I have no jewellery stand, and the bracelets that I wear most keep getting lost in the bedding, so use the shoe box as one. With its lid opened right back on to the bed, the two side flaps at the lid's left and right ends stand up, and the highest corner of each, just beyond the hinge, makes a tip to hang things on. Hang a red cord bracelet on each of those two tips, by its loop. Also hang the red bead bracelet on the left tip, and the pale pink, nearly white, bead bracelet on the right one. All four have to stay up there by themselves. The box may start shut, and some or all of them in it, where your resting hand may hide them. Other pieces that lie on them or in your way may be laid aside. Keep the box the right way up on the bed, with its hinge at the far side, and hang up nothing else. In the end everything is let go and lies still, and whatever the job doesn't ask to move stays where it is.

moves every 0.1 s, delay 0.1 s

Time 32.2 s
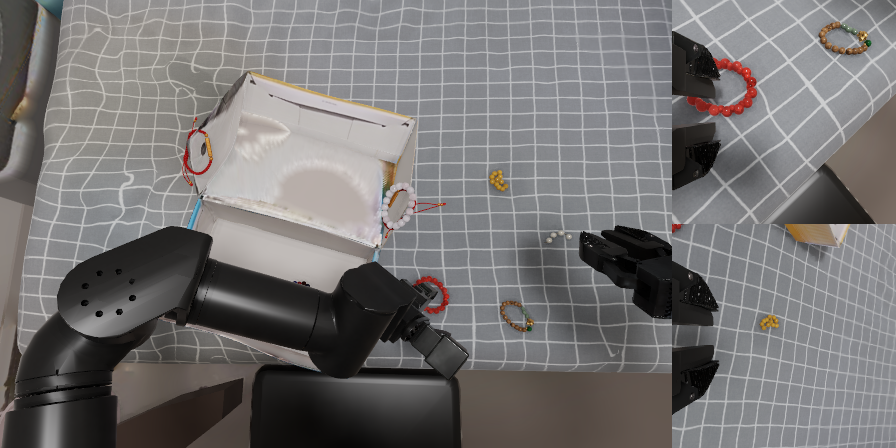C578 R589652274491582557599499516018e628600171 L530703247535593501439524424023e437601247

hold
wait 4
L500504499
L501509498
L502511499
L504511499
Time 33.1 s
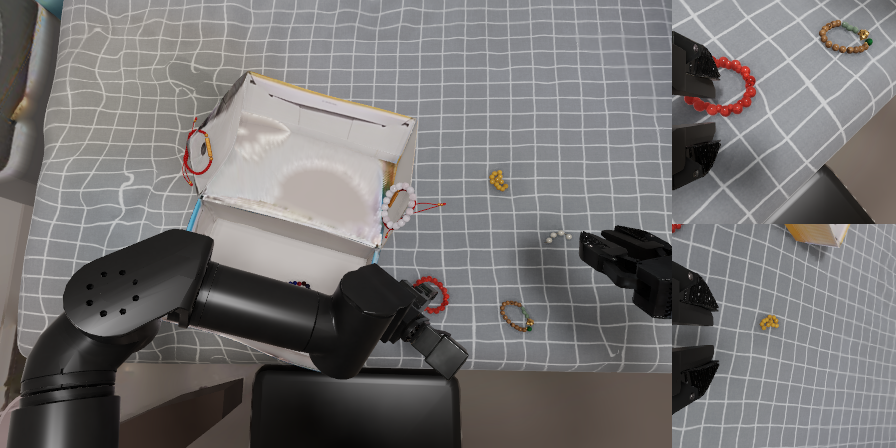C578 R589652274491582557599499516018e628600171 L531705247536593501439524424023e437604246

L504510500e501516495
L504510499e500518495
L503508499
L502505500
L502503500500500500476
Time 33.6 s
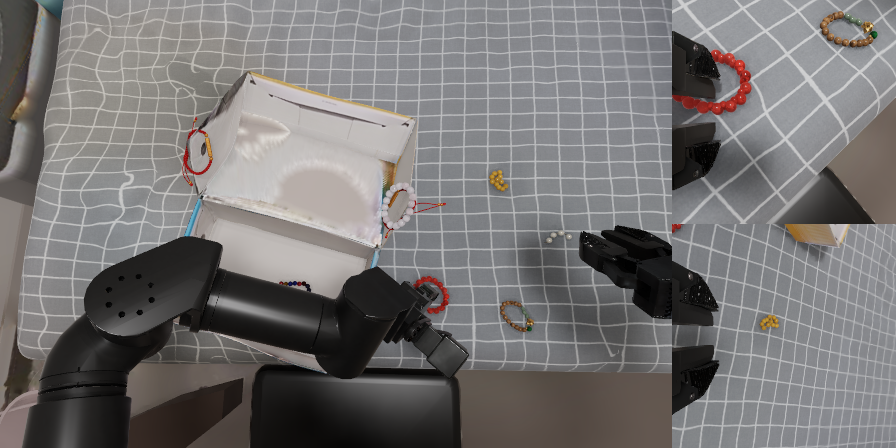C578 R589652274491582557599499516018e628600171 L532709247536593501439524424023e437609245

L502502500500500500476
L501502500500500500485e498509497
L501502500500500500488e496511496
L500501499500499500488
L499501499500499500488
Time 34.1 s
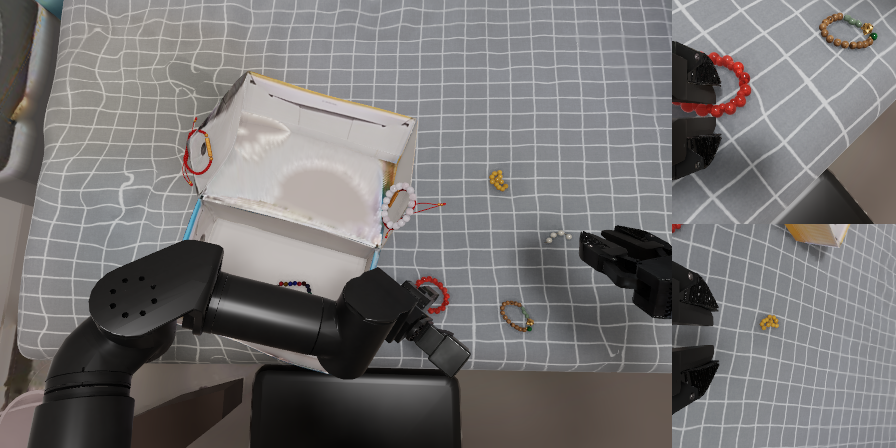C578 R589652274491582557599499516018e628600171 L533710247536593501439524424012e437611244

L496489499
L493477499
L493461502503491500490
L492452504505483499490e490506497
L493444500505478498490e498520492
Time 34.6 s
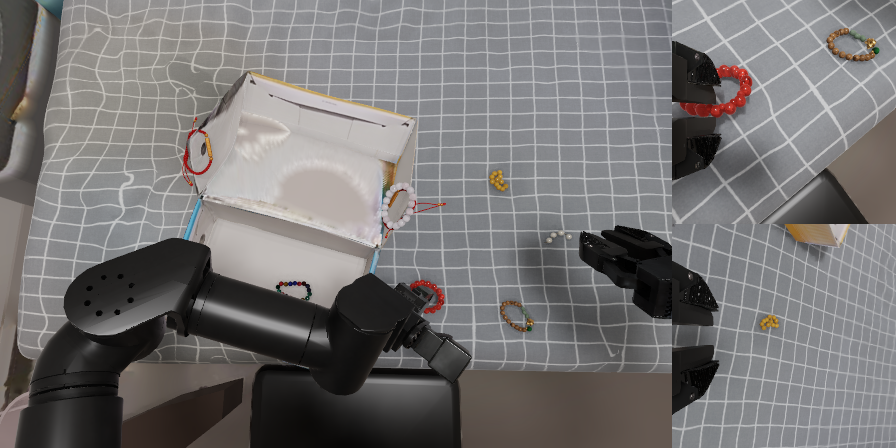C578 R589652274491582557599499516018e628600171 L529700247534594507447525419012e435609244

L491442498505474498490
L489441500506473497490
L483438505507472498490
L466433516508467500490e499435517
L454422523509463500490e484419516
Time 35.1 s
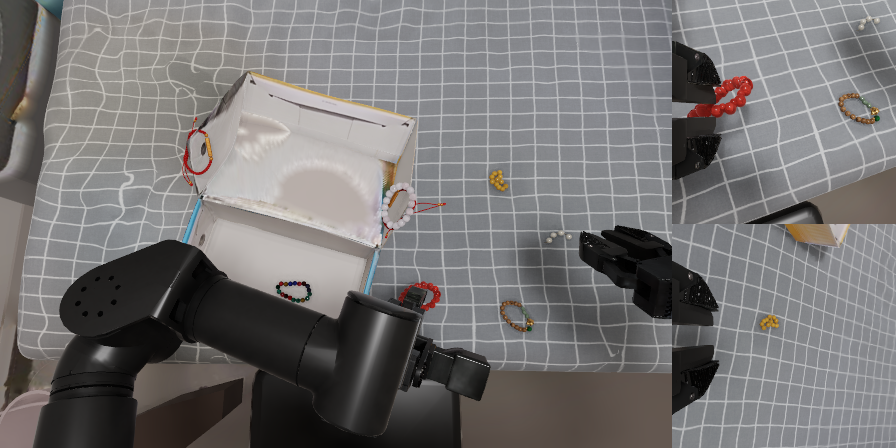C578 R589652274491582557599499516018e628600171 L525682247531592524476532408012e436609244

L438418537510458500490e465415511
L421419550511455501490e450417503
L411425557511454502490e441424494
L413435556510459502490e440436486
L428453547509470501490e450455481
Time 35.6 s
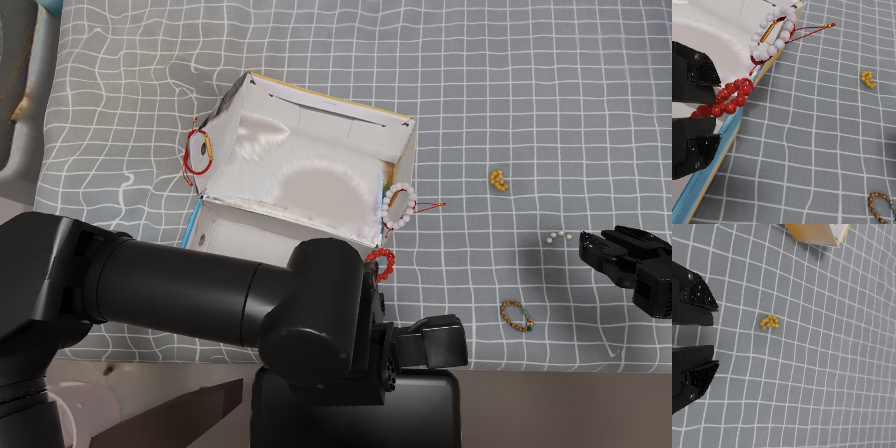C578 R589652274491582557599499516018e628600171 L501657261515588546523542412012e423585246

L444468536507478500490
L448475533506481500490
L447478534506482500490
L446482535506483501490e473480480
L446484536505484501490e477480481
